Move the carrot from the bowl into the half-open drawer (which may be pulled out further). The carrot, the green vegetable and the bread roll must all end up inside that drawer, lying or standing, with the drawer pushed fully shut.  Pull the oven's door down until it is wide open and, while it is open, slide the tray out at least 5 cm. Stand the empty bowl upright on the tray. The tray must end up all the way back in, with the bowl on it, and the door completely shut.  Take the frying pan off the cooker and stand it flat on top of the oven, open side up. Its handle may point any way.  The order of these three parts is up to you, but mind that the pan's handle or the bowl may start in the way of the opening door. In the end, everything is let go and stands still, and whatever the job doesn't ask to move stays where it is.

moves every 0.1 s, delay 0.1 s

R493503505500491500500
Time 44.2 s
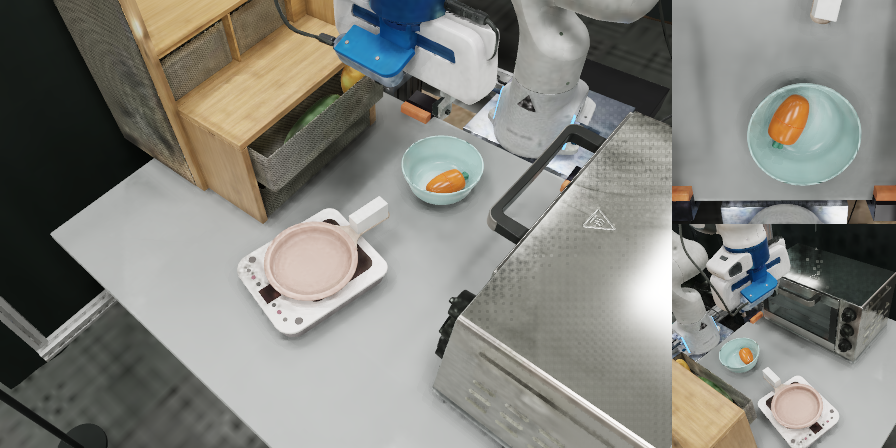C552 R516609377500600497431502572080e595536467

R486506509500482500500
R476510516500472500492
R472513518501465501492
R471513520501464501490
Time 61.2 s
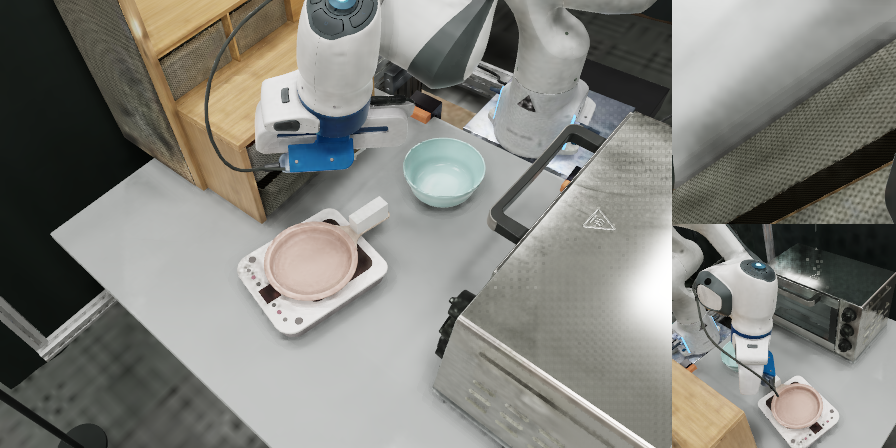C552 R489645389488596524401489496047e570535448

R515502478490537500500
R515502478489537500500
R514501478489536500500
R515501479489536500500
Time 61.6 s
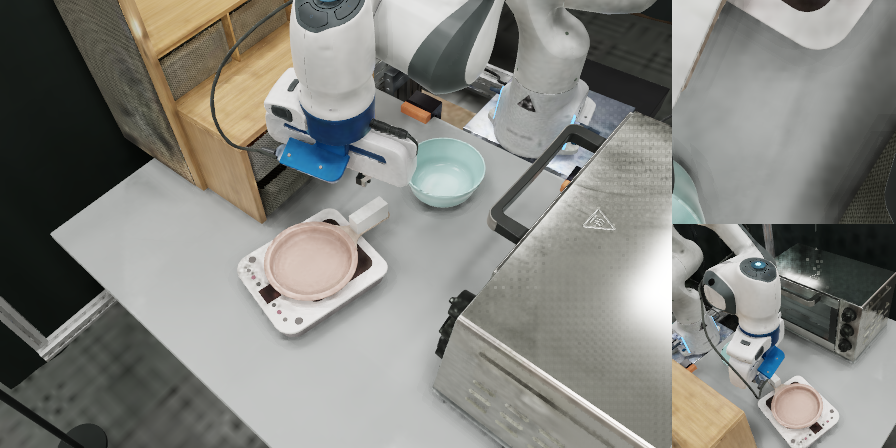C552 R494645381498599512414492551047e570535447

R513500483491528500500
R511501488493520500500
R506500495497510500500
R504500498
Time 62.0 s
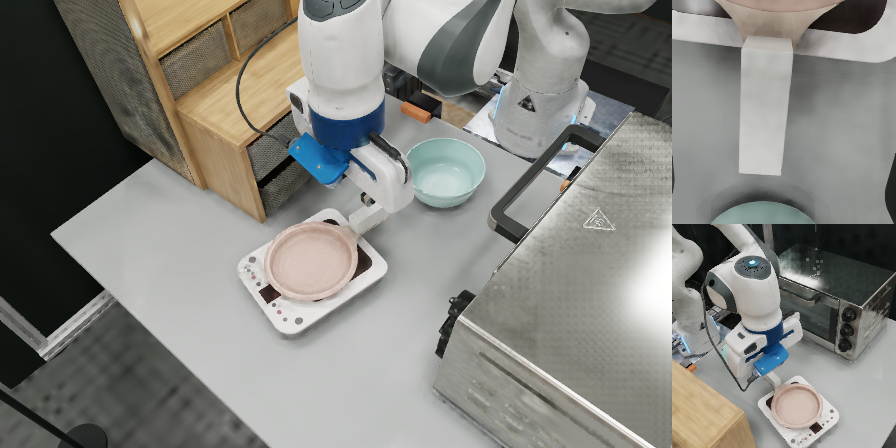C552 R497646375500600501439499579047e571535447

R503499499
R502499500
R502499500
R502499500
R503499500
R502499499
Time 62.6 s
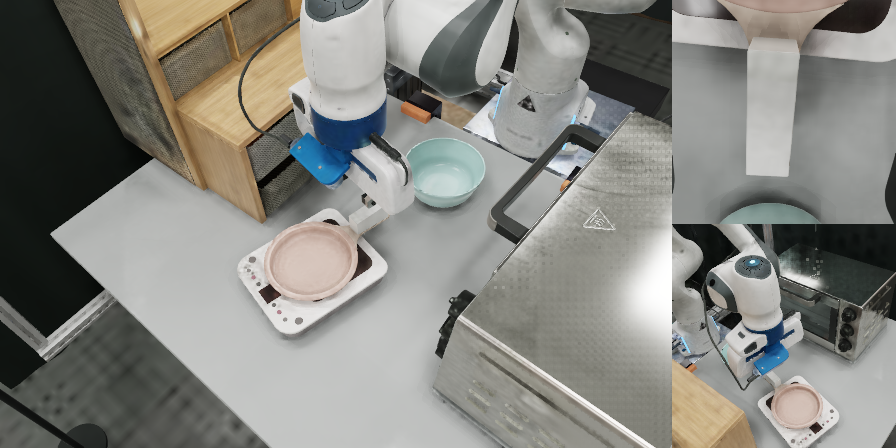C552 R498645375500600501440499580047e571535447

hold
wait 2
R502510499
R502520499
R502533498
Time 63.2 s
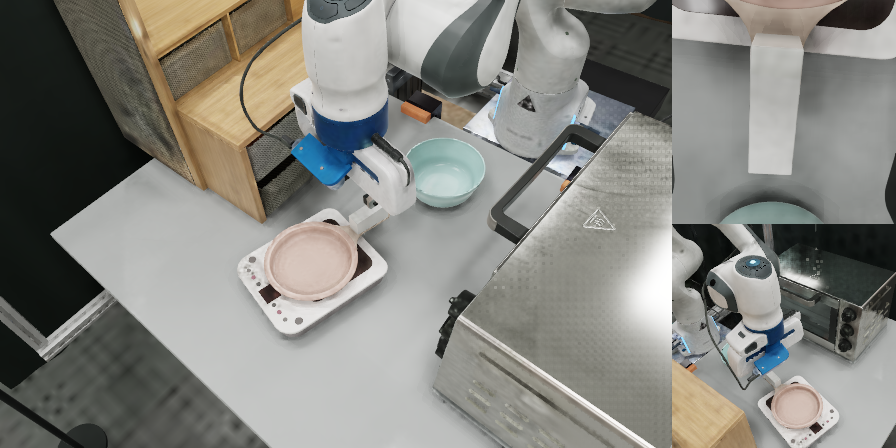C552 R498647375500600501440499580047e570535446

R502537497
R501532497
R500526498
R500517499
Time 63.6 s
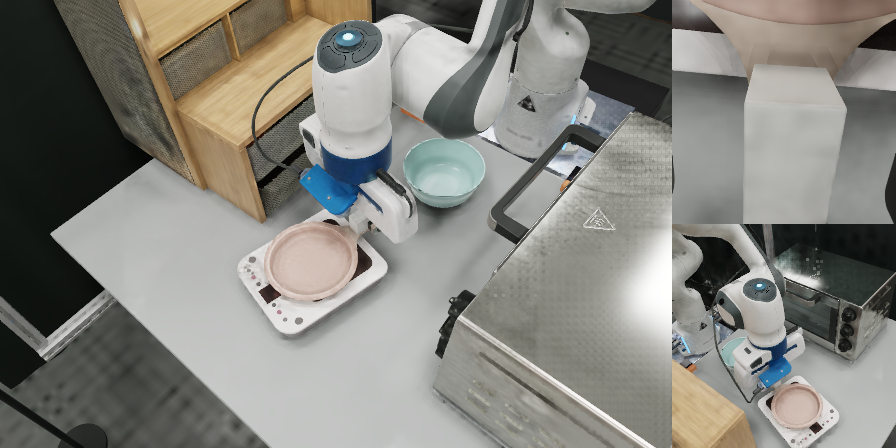C552 R499661374500600501440499580047e567537437

R500513500
R501506499499500500460
R500502499499500500460
R501500499499500500467
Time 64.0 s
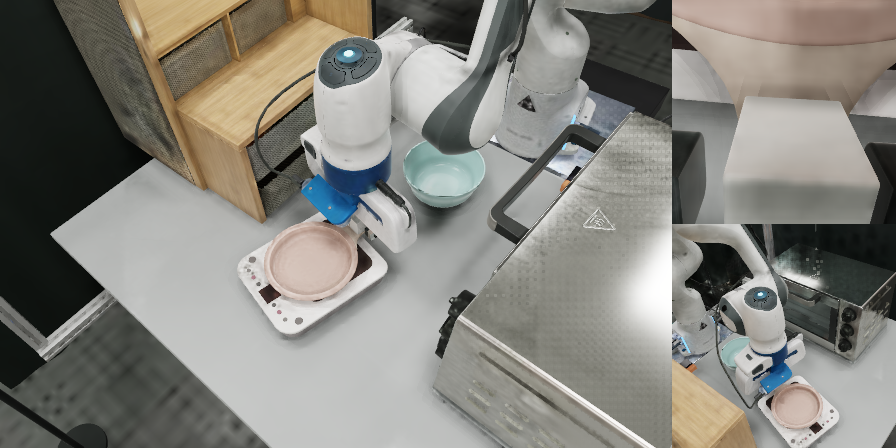C552 R499665374500600501440499580026e565538433

R501500500499500499482
R501500500499500499482
R500500500500500500482
hold
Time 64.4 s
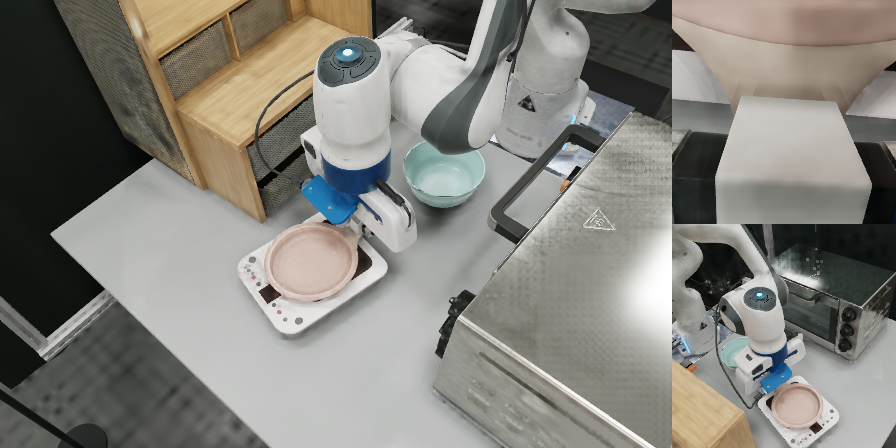C552 R499665374500600500440500580019e565538433

hold
hold
hold
R501490500
R501480500
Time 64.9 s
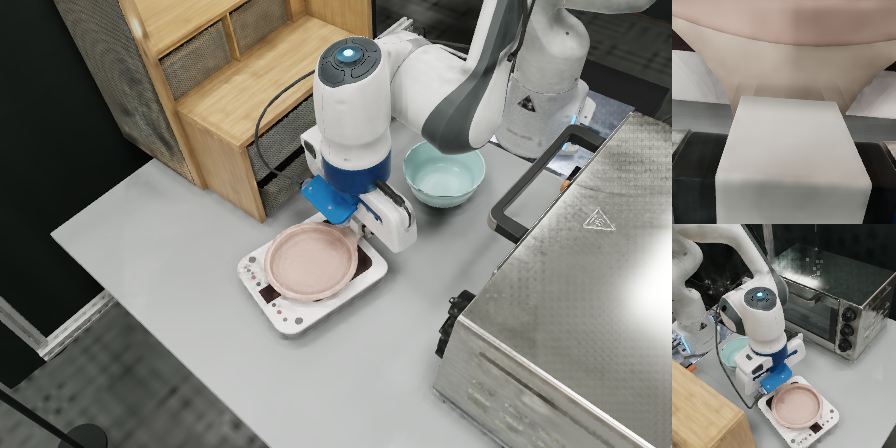C552 R499665374500600500440500580019e566537434

R509462495
R517452490500502499490
R526446484500503500490
R529446483500503500490
